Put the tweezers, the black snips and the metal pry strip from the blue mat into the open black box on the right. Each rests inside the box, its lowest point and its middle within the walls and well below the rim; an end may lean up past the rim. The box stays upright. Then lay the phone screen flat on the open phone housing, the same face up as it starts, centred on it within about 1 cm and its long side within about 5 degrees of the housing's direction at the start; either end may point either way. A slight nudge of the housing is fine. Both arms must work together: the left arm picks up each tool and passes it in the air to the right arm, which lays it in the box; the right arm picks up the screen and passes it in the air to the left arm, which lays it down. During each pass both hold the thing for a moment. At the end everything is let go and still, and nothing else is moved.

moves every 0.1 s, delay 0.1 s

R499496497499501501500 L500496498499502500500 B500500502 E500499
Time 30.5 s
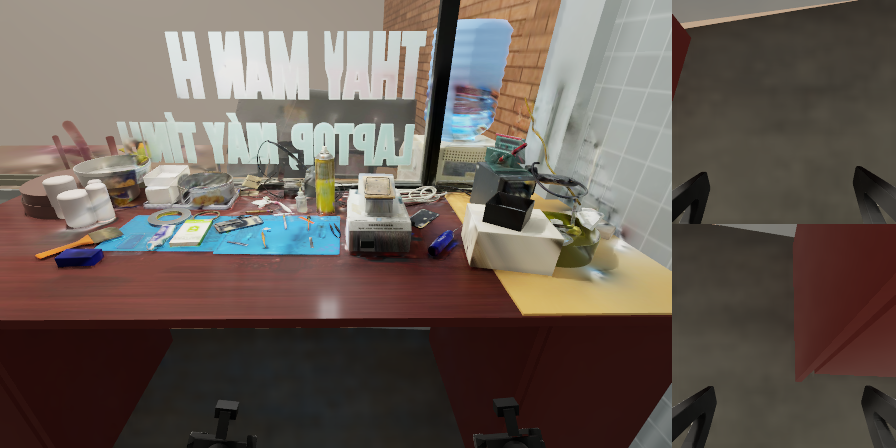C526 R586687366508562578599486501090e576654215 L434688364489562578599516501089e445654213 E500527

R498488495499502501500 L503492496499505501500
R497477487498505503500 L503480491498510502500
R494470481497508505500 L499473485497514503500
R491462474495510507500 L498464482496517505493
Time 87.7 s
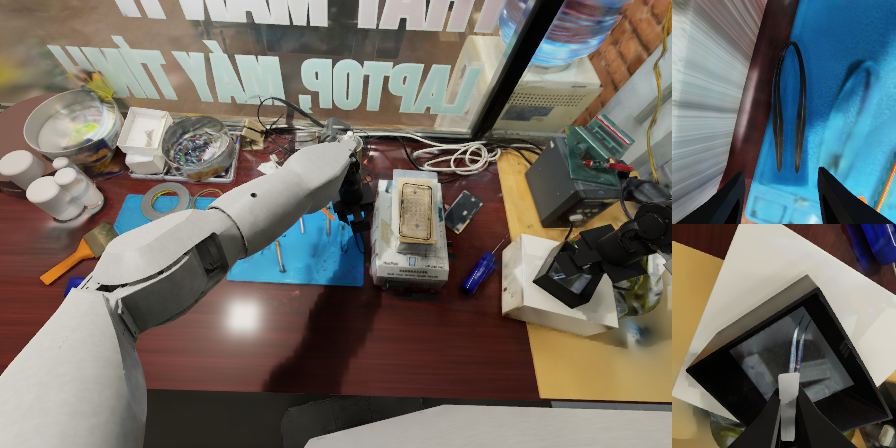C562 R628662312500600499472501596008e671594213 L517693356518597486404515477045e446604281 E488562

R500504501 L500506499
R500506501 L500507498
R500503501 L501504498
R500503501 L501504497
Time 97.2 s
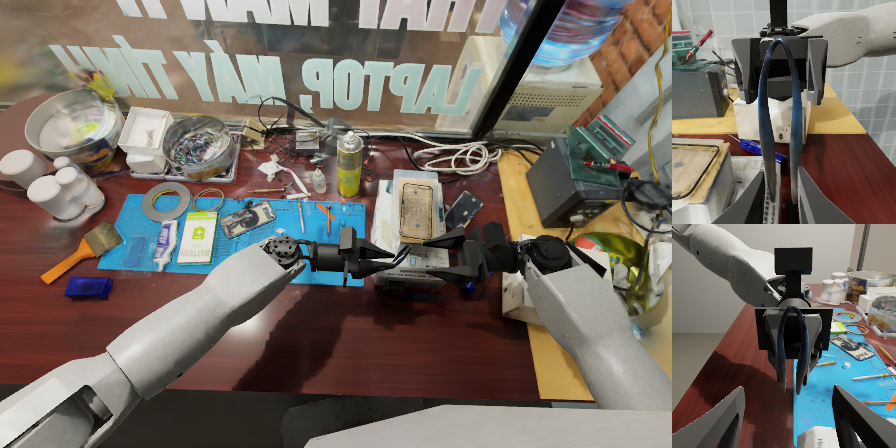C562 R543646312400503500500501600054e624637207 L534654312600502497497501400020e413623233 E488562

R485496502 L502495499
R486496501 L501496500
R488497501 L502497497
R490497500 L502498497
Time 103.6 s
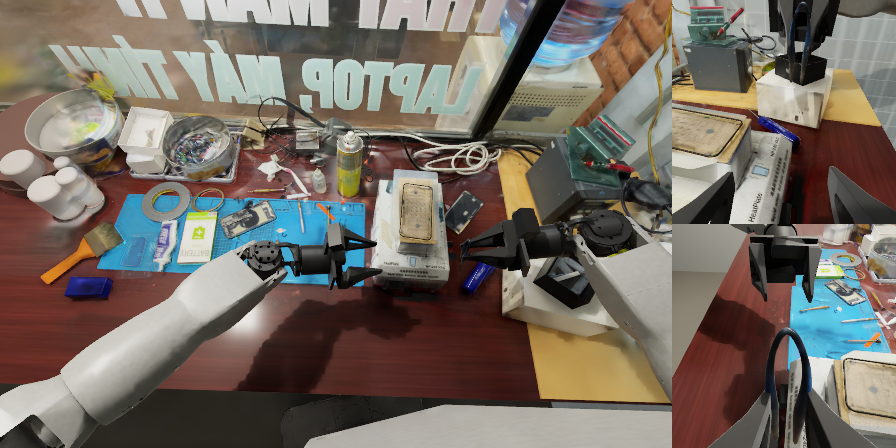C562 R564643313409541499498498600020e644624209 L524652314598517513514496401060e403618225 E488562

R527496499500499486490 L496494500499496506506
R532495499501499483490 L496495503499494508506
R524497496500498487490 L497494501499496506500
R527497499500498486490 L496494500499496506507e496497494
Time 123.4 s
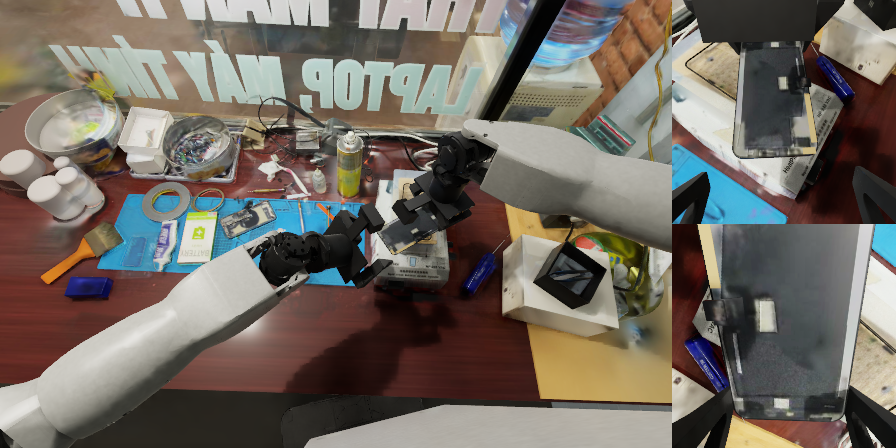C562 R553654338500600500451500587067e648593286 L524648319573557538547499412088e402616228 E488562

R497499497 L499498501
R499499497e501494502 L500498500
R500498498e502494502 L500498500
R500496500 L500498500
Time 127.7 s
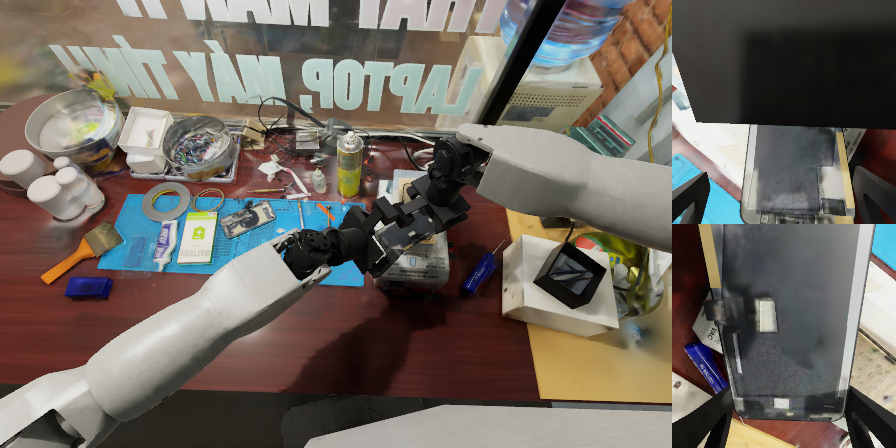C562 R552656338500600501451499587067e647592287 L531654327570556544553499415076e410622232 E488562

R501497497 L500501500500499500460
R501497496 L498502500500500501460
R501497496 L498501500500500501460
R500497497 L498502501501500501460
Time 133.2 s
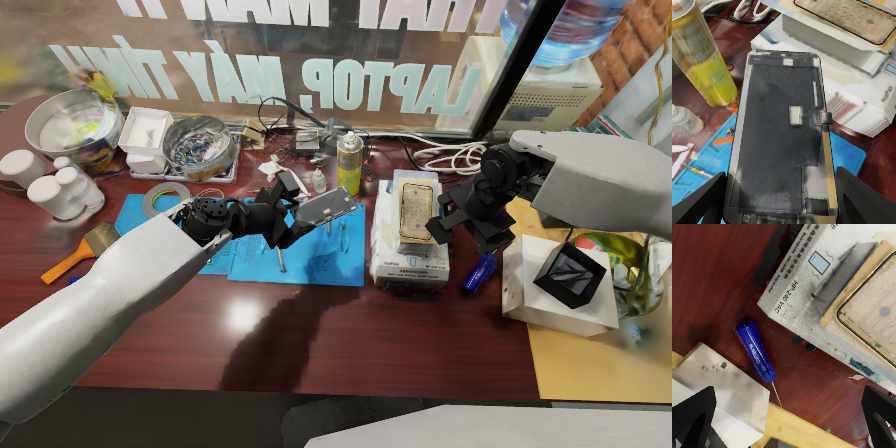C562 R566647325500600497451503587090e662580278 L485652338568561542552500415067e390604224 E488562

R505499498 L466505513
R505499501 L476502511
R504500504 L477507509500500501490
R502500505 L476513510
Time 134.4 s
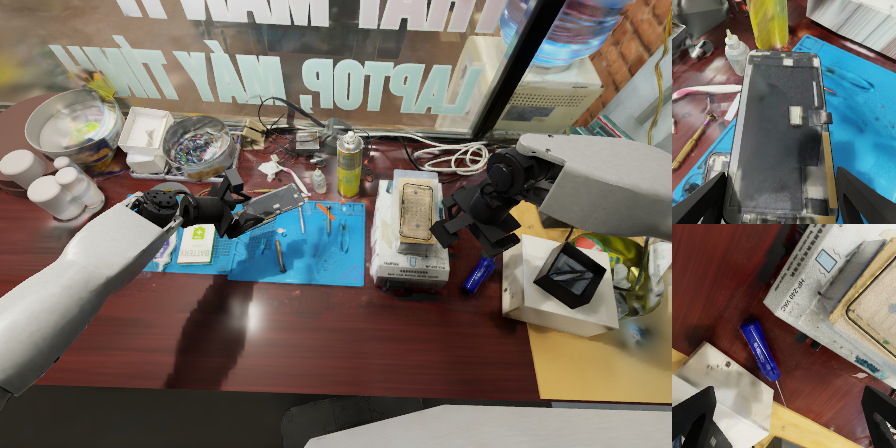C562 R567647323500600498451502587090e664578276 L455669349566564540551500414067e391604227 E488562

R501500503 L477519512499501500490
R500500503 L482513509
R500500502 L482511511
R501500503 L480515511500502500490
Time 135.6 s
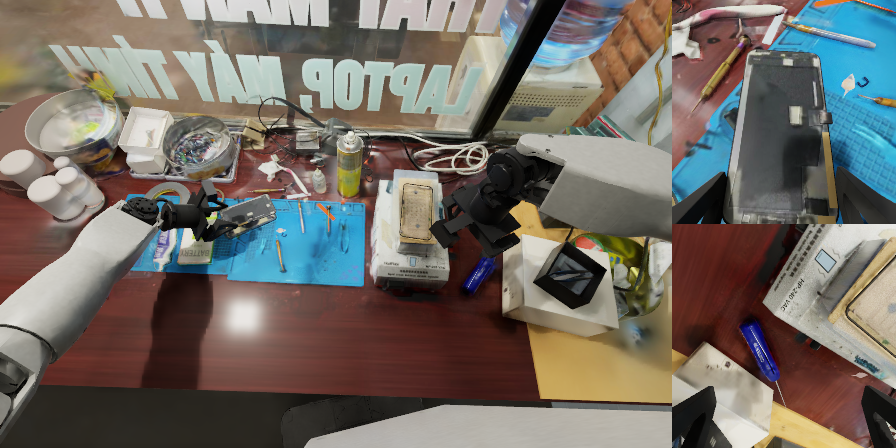C562 R567647323500600498451502587090e664578276 L434690357565566538550500413067e399608237 E488562

R500499502 L499501503
R501500503 L499502503
R501500503 L499504503
R500499502 L500504502
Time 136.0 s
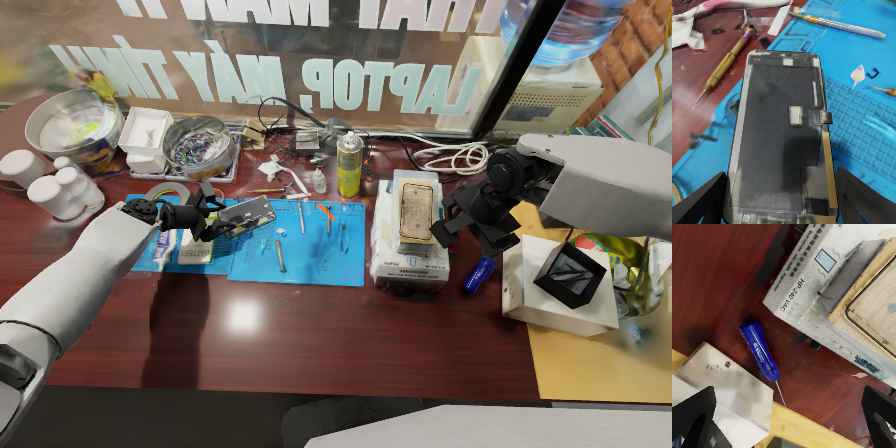C562 R567647323500600498451502587090e664578276 L432692358565566538550500413067e400609239 E488562

R500499502 L500504502
R500500503 L500502502
R500500503 L501500502
R500499502 L502498502
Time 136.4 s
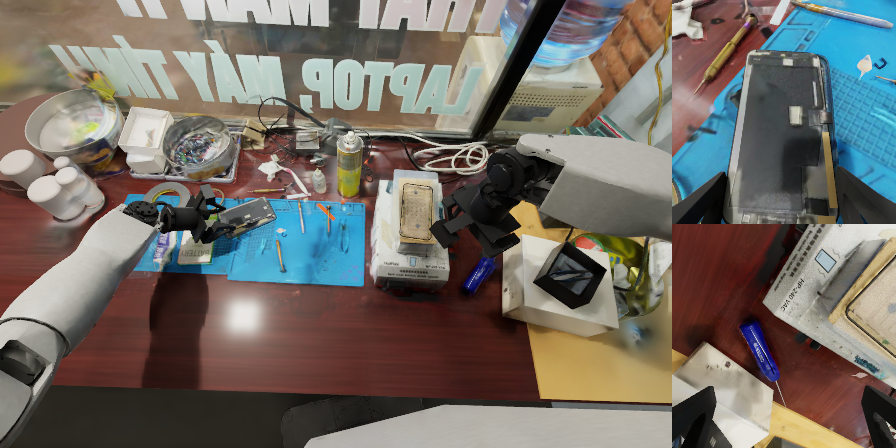C562 R567647323500600498451502587090e664578276 L431695358565566538550500413067e402610240 E488562

R501499502 L502497502
R501500503 L502496502
R501500503 L502496501
R500499502 L502496501
R500499502 L502497501
R500500503 L502497501
R501500503 L502496501
R500499502 L502496501
R500499502 L502497501
R500500503 L501497501
R501499503 L502496501
R501499503 L502496501
R500499502 L502496501
R500499502 L502497501
R500499503 L502497501
R501500503 L501497501
R501500503 L502497501
R500499502 L502497501
R500499502 L501497501
R500500503 L500498500
R500500503
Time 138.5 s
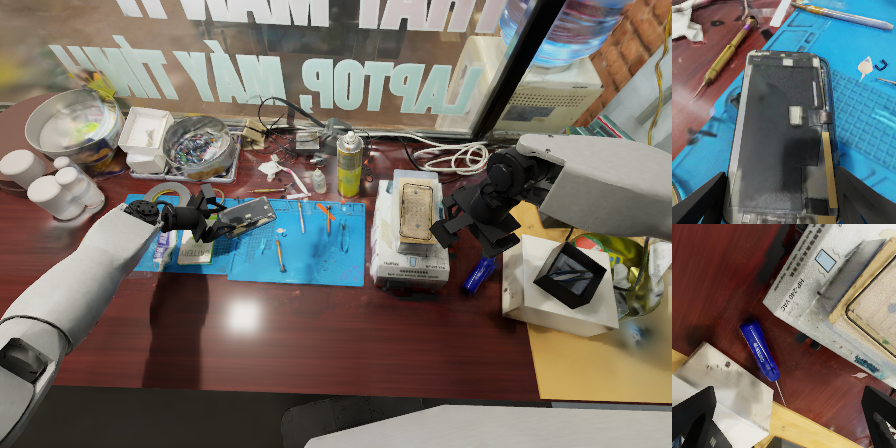C562 R567647323500600498451502587090e664578276 L431694358566565538550500413067e402610241 E488562

R500499502
R501499502
R501499503
R501500503
R500500503 L500501499500499501490
R500499502 L500504497499498500490
R500499502 L499505496499497500490
R501499503 L499506497
R501500503 L500507498
R500500503 L501508497
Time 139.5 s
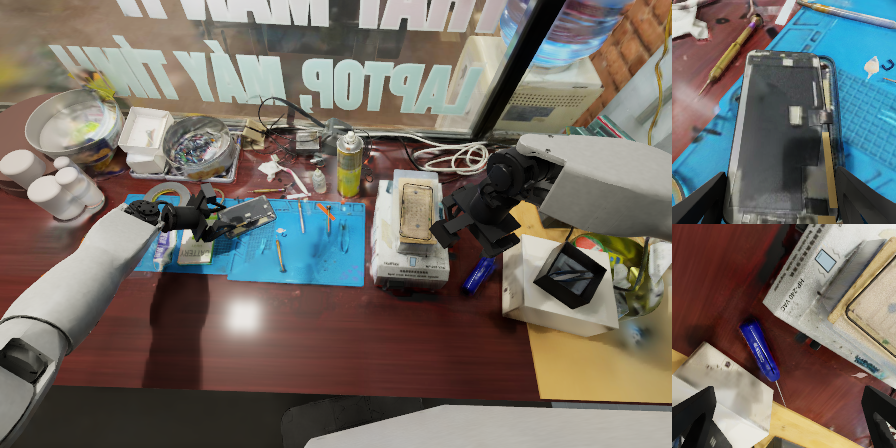C562 R567647323500600498451502587090e664578276 L431695359565566539551501414067e402610241 E488562

R500499502 L500507498
R500499502 L501507498
R501500503 L502507499
R501500503 L502507498
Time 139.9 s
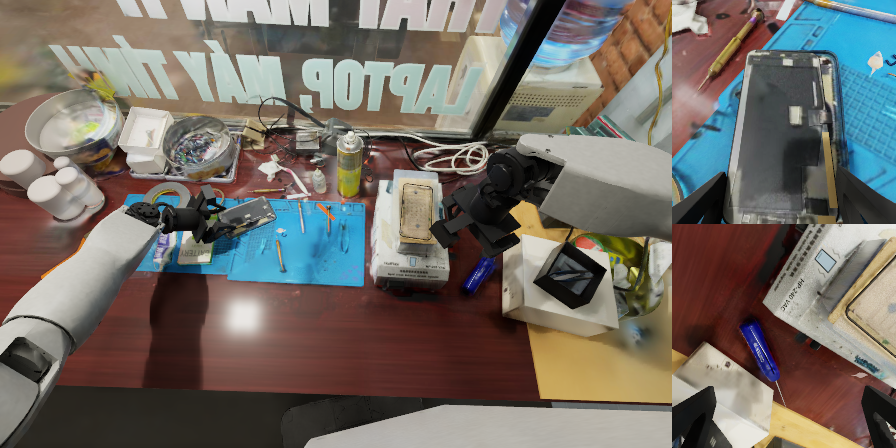C562 R567647323500600498451502587090e664578276 L431696359565565540552501414067e403611241 E488562

R500499502 L501508497
R500499502 L500509497
R500500503 L500500500500500500490
R501500503 L500500500
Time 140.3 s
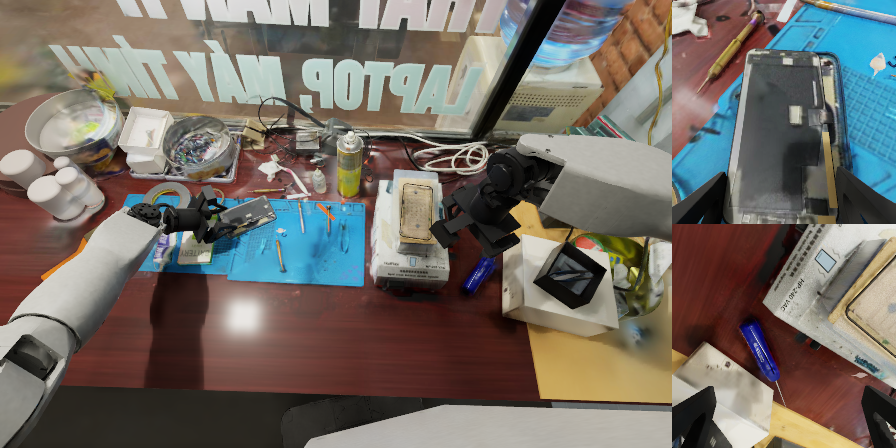C562 R567647323500600498451502587090e664578276 L431697360566564540551501414067e404611242 E488562

R501499503
R500499502 L499501499
R500499502 L500498499
R500499503 L500495498
R501500503 L499495497
R500500503 L501495497
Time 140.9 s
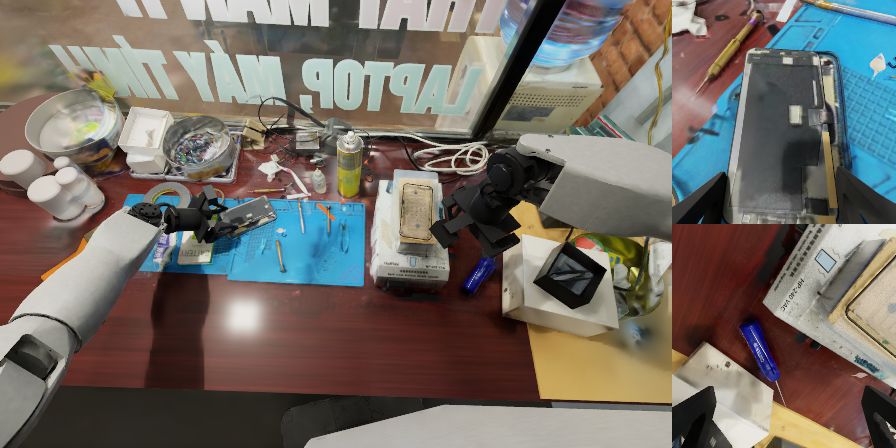C562 R567647323500600498451502587090e664578276 L432697359565565539551500414067e404611242 E488562

R500499502 L499497495
R500499502 L499499493499501501490
R501500503 L500501492
R501500503 L501500494
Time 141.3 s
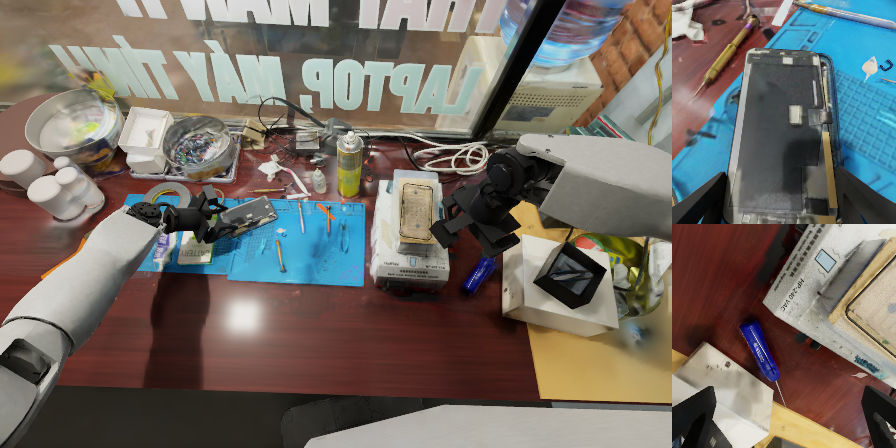C562 R567647323500600498451502587090e664578276 L432696358565565539551501414067e402610240 E488562

R500499502 L501502496
R500499502 L500505496
R500499503 L500506498
R501500503 L500506498
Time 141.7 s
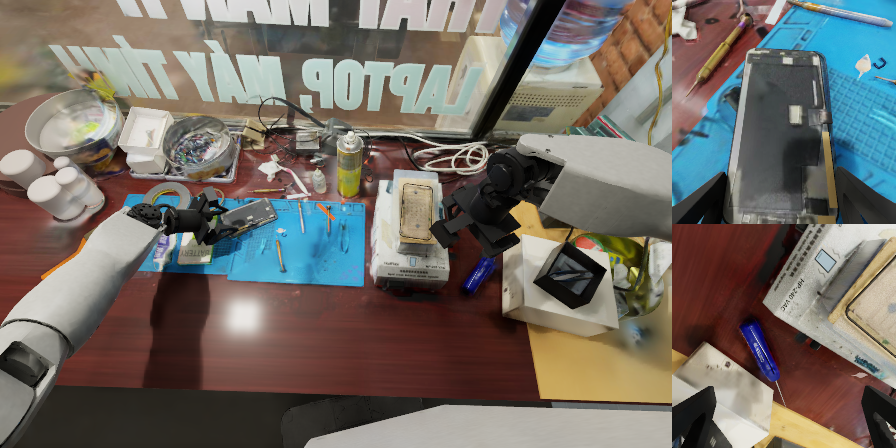C562 R567647323500600498451502587090e664578276 L432696357565565538550501413067e402611240 E488562

R500500503 L499507498
R500499502 L502506499
R500499502 L502507498
R501499502 L500500500
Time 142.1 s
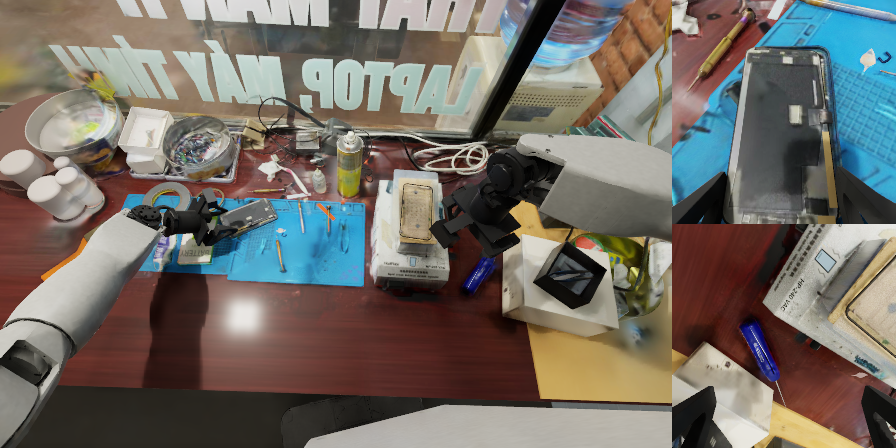C562 R567647323500600498451502587090e664578276 L432697358566565539550501413067e403611240 E488562

R501500503 L500500500500500500490
R501500503
R500500503
R500499502
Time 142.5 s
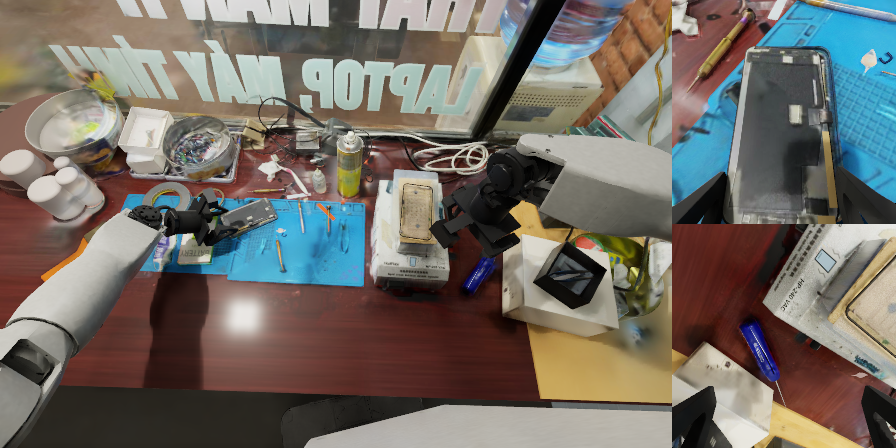C562 R567647323500600498451502587090e664578276 L432697358566564539550501413067e403611240 E488562

R500499502
R501499503 L500497499
R501500503 L500494499
R500500502 L500493498
R500499502 L501493498
R500499502 L500496496499500500490
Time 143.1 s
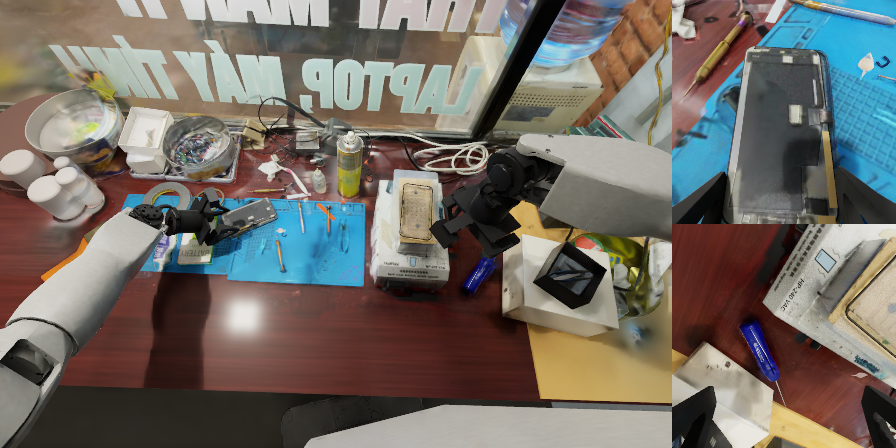C562 R567647323500600498451502587090e664578276 L433696358566565538550501413067e403611240 E488562

R501500503 L500499495
R500500503 L501501496
R500499502 L501503497
L500504498
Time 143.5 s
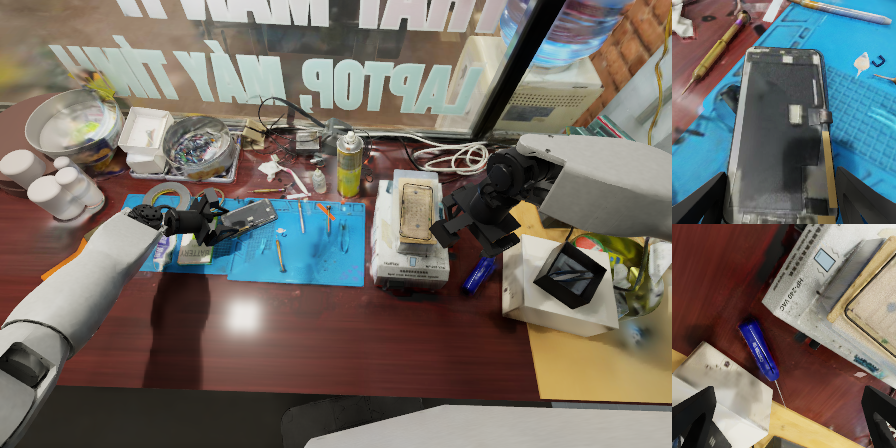C562 R567647323500600498451501587090e664578276 L433697356565566538550500413067e402611239 E488562

L501503500
L500504500
L501505499
L501506499
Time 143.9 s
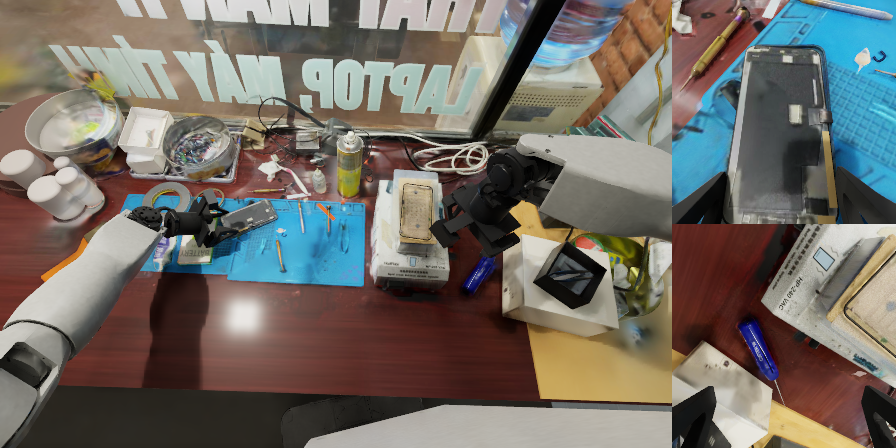C562 R567647323500600499451501587090e664578276 L432698357566565538550501413067e403611240 E488562

L501506498
L500507498
L500506498
L500505497
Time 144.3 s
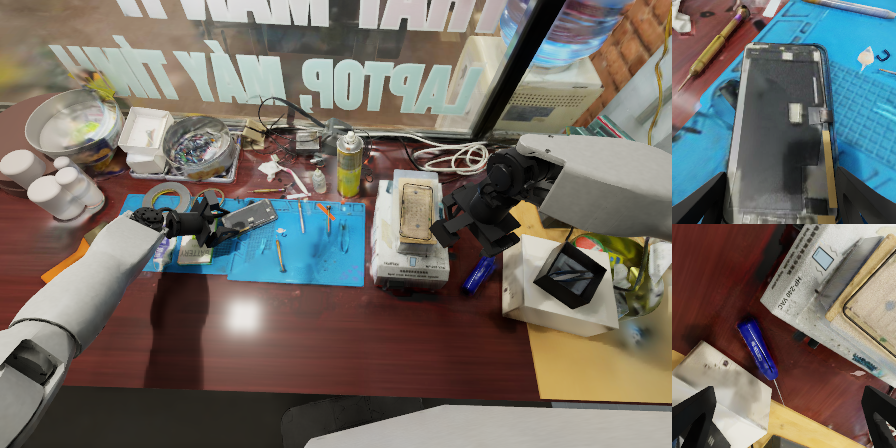C562 R567647324500600499451501587090e664578276 L433699357566564539550501413067e404612240 E488562

L500500500500500500490
hold
hold
hold
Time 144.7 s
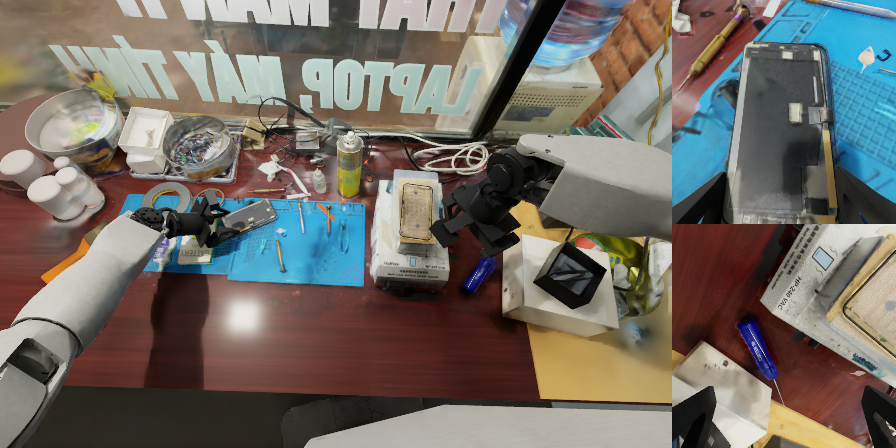C562 R567647324500600499451501587090e664578276 L433699357566564539550501413067e404612241 E488562

hold
L500497499
L500494499
L499495499
L499495500500501500490
L497494501500502500490
L496494502499503501490
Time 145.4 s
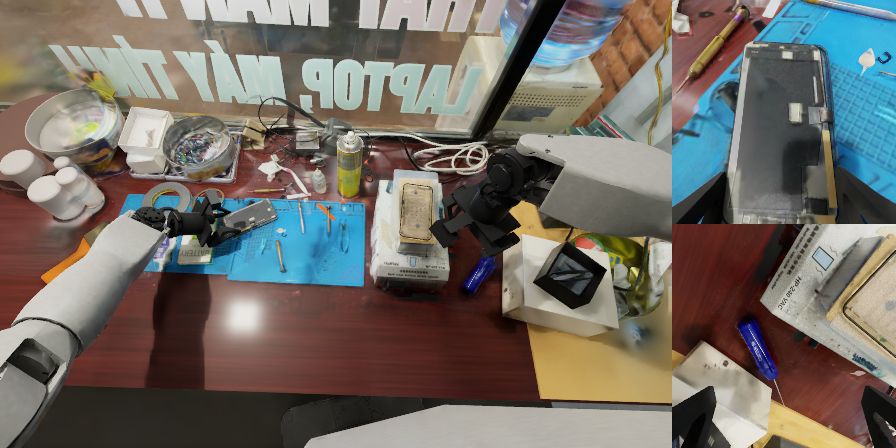C562 R567647324500600499451501587090e664578276 L434699357566565538549500413067e404612241 E488562

L497496501499504501490
L496500501
L497502501
L501503500
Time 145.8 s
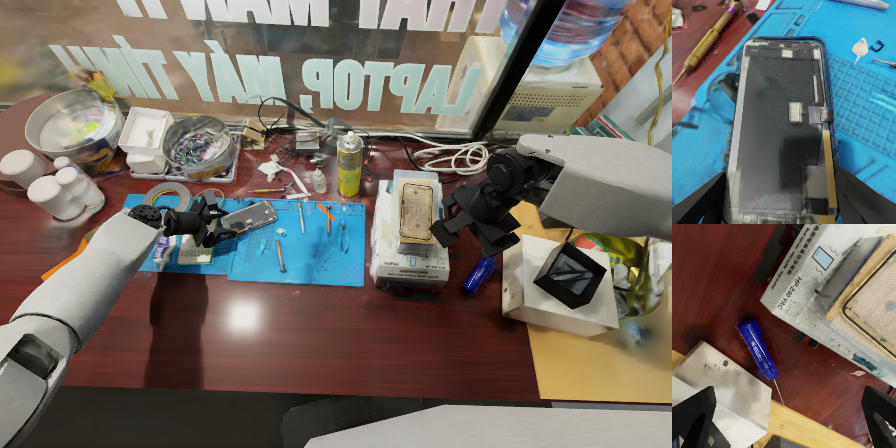C562 R567647324500600499451501587090e664578276 L431699357567566535546500411067e404611242 E488562

L501503500
L500504500
L500504500
L500506499
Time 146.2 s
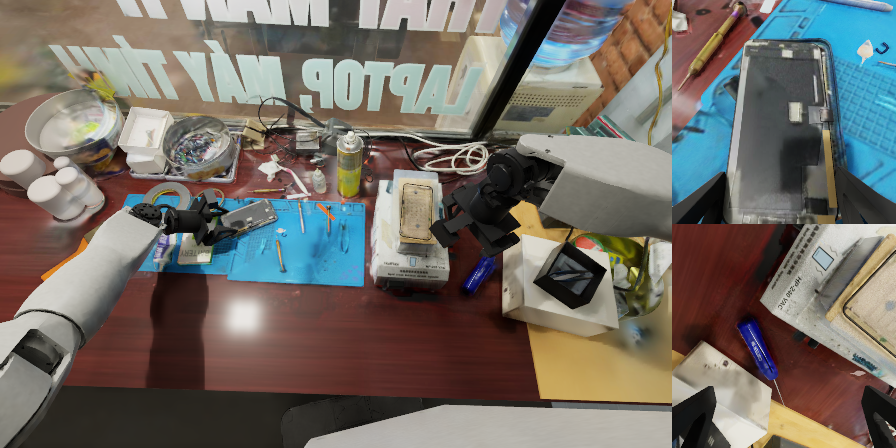C562 R567647324500600499451501587090e664578276 L432699358568565535546501411067e405611244 E488562

L500500500
L500500500500500500490
L500499499
hold
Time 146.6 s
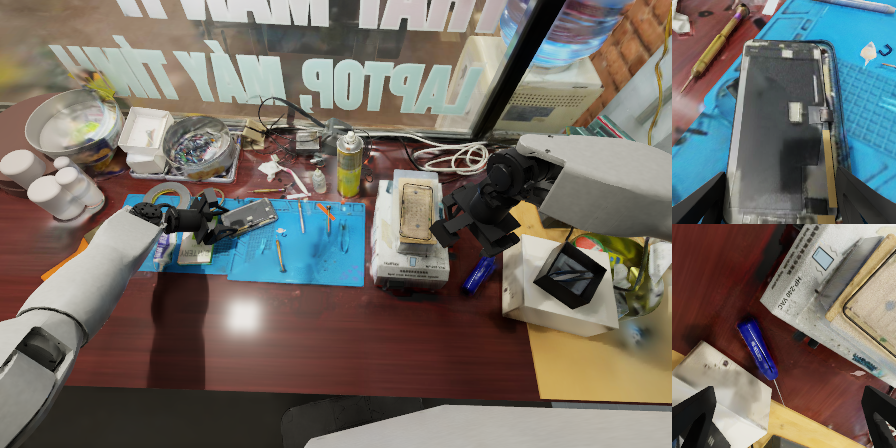C562 R567647324500600499451501587090e664578276 L432699359568564535546501411067e406611244 E488562

hold
hold
L500497499
L500494499
L501495496500499500490
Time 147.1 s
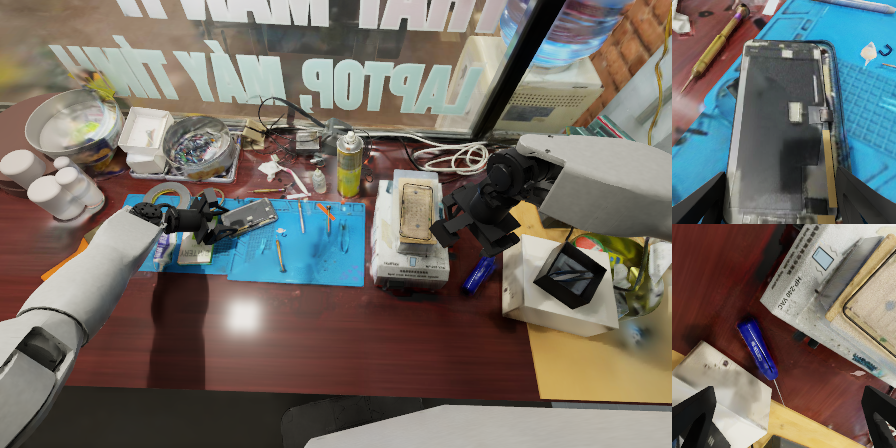C562 R567647324500600499451501587090e664578276 L432699359567565535546500411067e406611244 E488562

L503496494500498500490
L501497495
L499499497
L500499500
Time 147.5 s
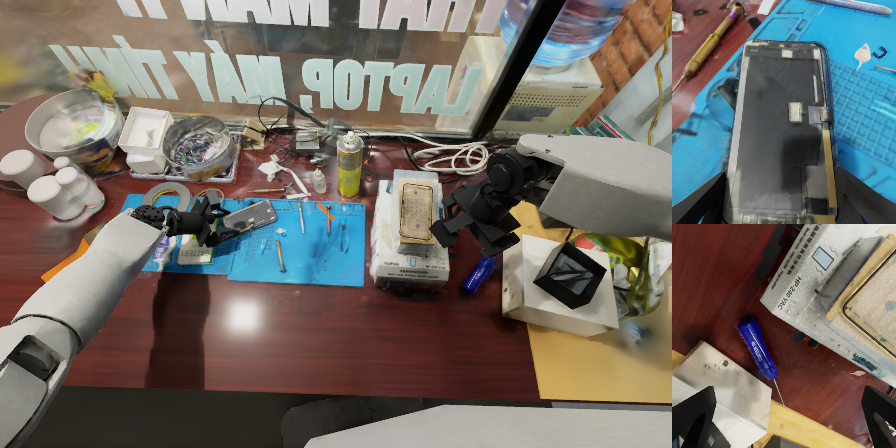C562 R567647324500600499451501587090e664578276 L433699357566565536548500412067e404611242 E488562

L501499500
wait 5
L500498500500499499516
L500497500500499499516
L500495500500500500515
